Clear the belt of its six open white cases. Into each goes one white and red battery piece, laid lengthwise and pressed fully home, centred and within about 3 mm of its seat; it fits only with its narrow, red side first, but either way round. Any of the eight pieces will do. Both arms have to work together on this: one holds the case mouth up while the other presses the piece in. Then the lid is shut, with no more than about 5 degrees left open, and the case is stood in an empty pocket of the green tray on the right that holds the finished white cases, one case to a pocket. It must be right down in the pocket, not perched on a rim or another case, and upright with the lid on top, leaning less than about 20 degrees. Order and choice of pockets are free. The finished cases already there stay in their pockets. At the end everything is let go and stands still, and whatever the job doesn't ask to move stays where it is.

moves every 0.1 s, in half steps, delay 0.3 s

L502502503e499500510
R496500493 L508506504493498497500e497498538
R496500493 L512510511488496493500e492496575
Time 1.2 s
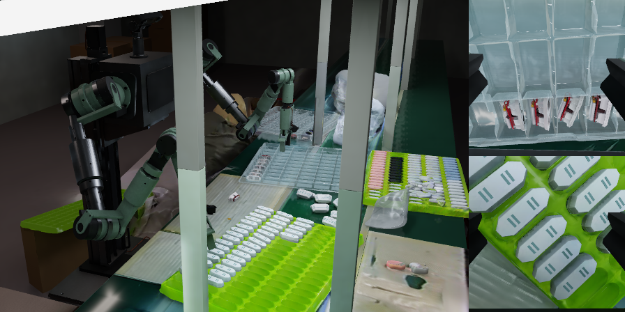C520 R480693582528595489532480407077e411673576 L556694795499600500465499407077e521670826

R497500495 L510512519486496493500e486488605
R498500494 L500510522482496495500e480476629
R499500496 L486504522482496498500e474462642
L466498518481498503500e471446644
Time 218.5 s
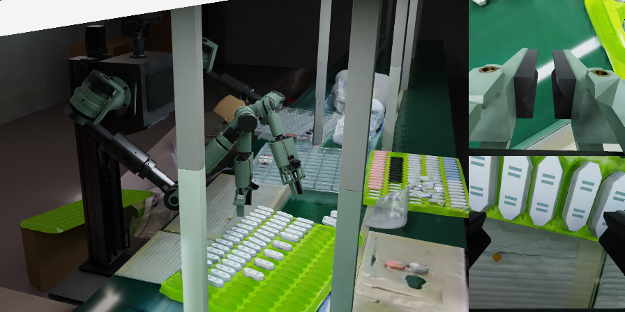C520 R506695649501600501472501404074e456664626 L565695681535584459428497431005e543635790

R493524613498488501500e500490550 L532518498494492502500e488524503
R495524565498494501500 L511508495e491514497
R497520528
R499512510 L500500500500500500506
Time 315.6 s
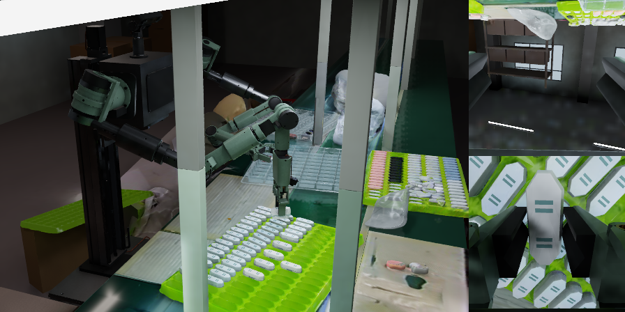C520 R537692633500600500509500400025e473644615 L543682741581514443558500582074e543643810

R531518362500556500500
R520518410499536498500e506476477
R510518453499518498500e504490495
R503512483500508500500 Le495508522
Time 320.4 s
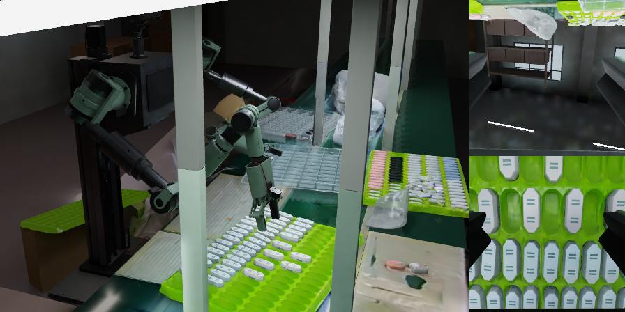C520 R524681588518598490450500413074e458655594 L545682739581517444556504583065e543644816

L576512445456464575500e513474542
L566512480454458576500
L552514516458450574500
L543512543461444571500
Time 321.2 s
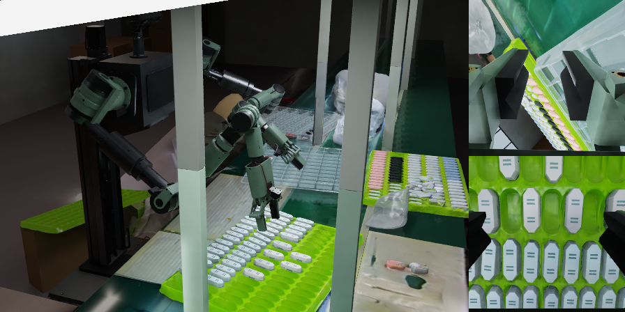C520 R524681588518598490450500413074e458655594 L568687733566567466458570557025e546637830

L466516597481418551500
L456512596485418543500
L445510601491412537500e468554488
L436510607495406537500e463560481
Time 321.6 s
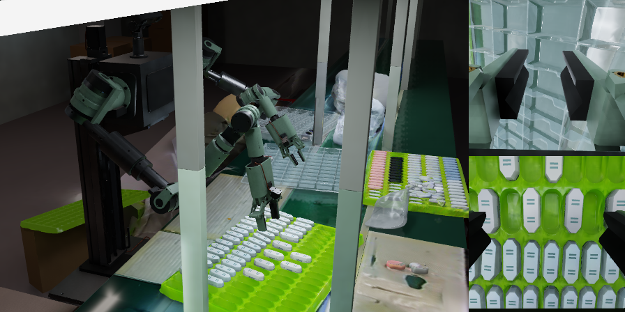C520 R524681588518598490450500413074e458655594 L566690754547587485412547499025e541644836

L425510607499402532500
L421506610506402527500
L430510616510412519500
L439518622513420513500
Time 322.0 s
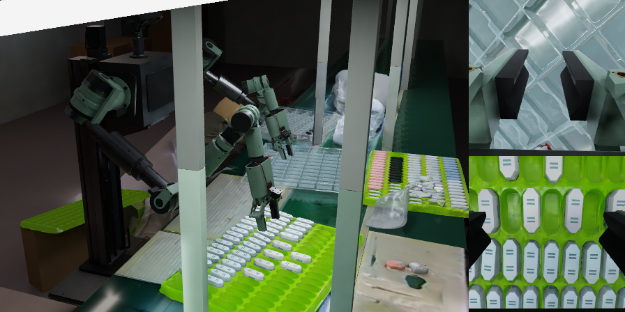C520 R524681588518598490450500413074e458655594 L552692777524597507428523434025e534654835

L455534602510452508500e469506583
L471546579506482506500e476484609
L484536552504492502500
L489522519
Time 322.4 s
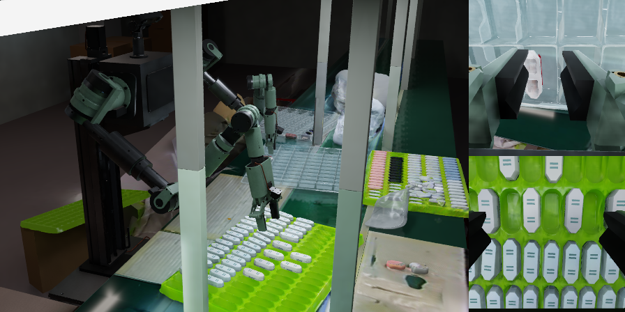C520 R524681588518598490450500413074e458655594 L540696799506597522470523407025e526662837

L493510504
Le504492509
Le506492508
hold
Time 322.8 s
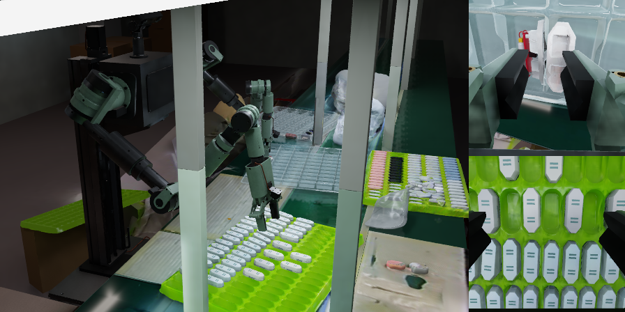C520 R524681588518598490450500413074e458655594 L536702808503597525475525406025e523661850

hold
hold
L499498498517500493475
L498496497534502487475
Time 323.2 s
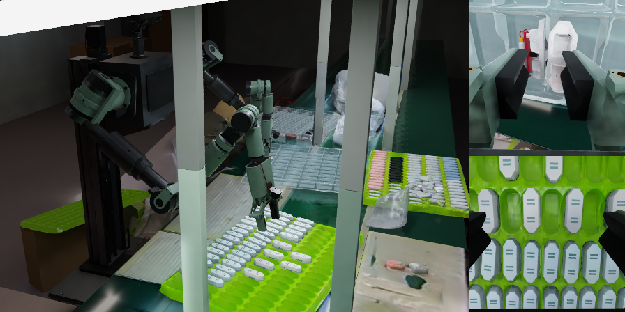C520 R524681588518598490450500413074e458655594 L537702808503597525475525406025e524660849

L499496491539504486485
L499498491541502485500e531490417
L498506489523502492500e530478458
L502512492
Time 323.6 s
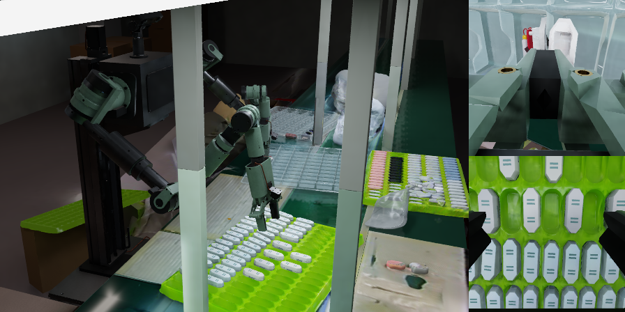C520 R524681588518598490450500413074e458655594 L536702807510589544477545414000e526661840

L501512494
L498508494
L498506494e520478501
L497506492e526472502
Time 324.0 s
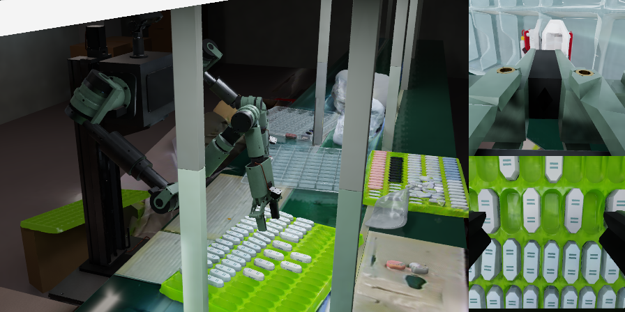C520 R524681588518598490450500413074e458655594 L536703806514584553478554419000e530659832

L499504491
L498506489
L497508488
L496506491e515482497
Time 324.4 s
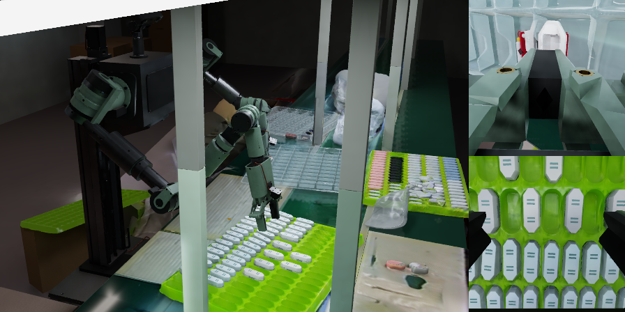C520 R524681588518598490450500413074e458655594 L536704804514584553478555419000e533656832

L497496495e521476498
L501486497
L502482499497500502500
L504480499494500502500
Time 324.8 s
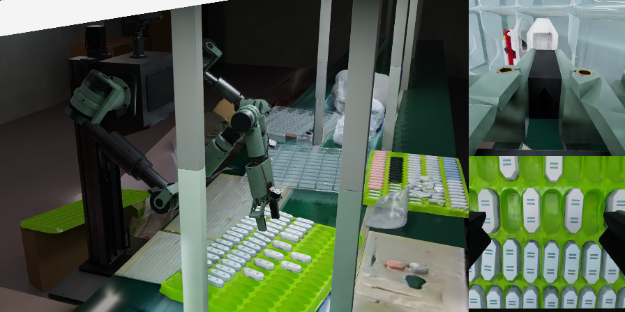C520 R524681588518598490450500413074e458655594 L535705802514584553478555419000e534654830

L509474496483500504500e524462532
L514470493474500508500e526452554
L528462488456498510540
L537458483441498515540
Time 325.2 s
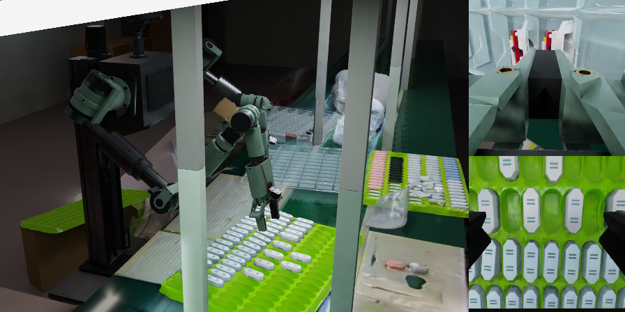C520 R524681588518598490450500413074e458655594 L535701802512587547477549416000e536650836

L534462487445498515540
L529468493453496512540
L515482497476498507535
L502496503496498501523
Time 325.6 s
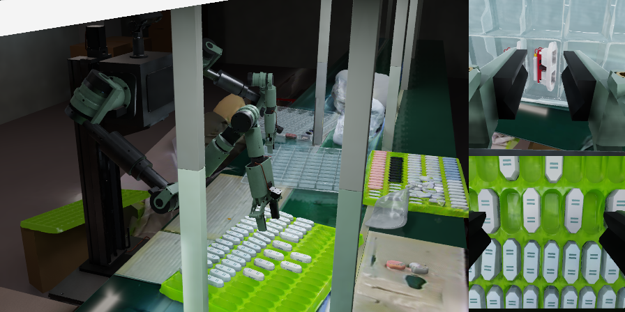C520 R524681588518598490450500413074e458655594 L542692798503599511473511404040e537641855

L498500501500500500509
hold
Le498508497
Le498508497
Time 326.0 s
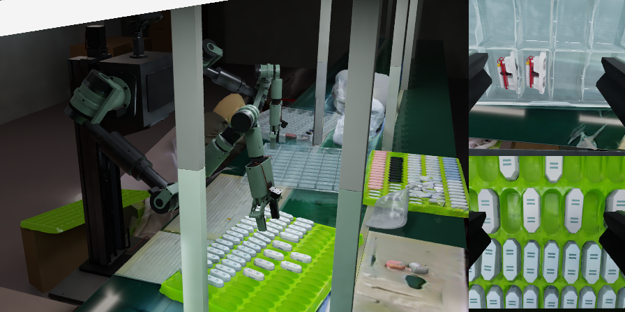C520 R524681588518598490450500413074e458655594 L544690798500600500474500403074e533638866

hold
hold
hold
hold
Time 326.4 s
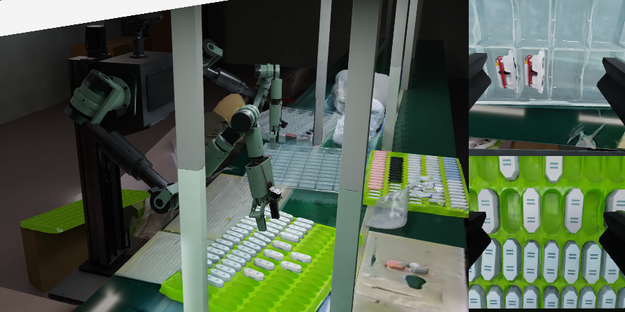C520 R524681588518598490450500413074e458655594 L544690797499600500474500403074e533639865

hold
hold
hold
hold
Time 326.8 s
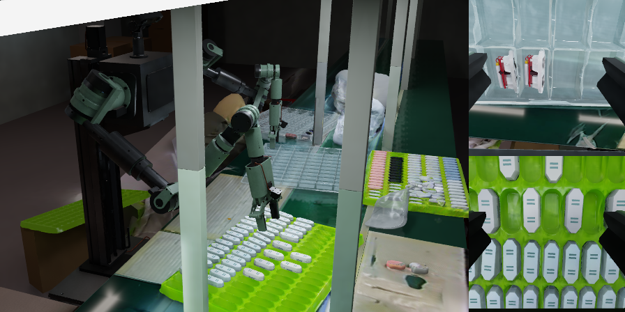C520 R524681588518598490450500413074e458655594 L544690797500600500474500403074e533639865

hold
hold
hold
hold
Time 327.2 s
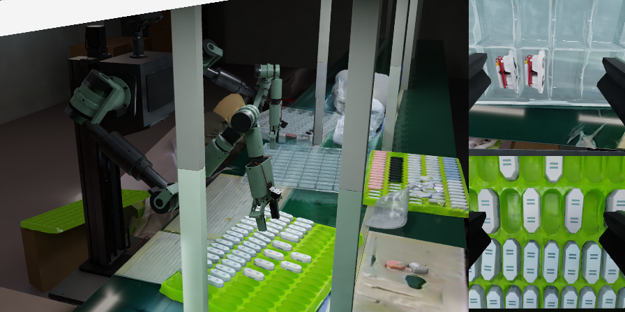C520 R524681588518598490450500413074e458655594 L544690797499600500474500403074e533639865

hold
hold
hold
hold
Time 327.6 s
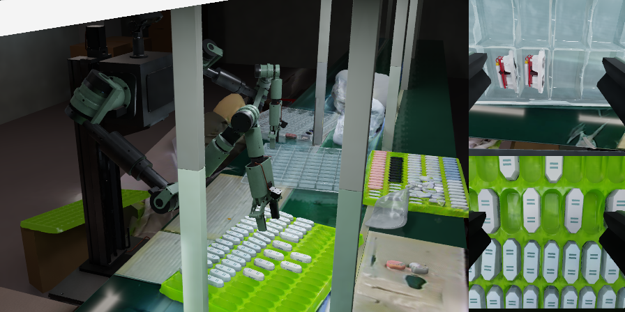C520 R524681588518598490450500413074e458655594 L544690797499600500474500403074e533639865

done
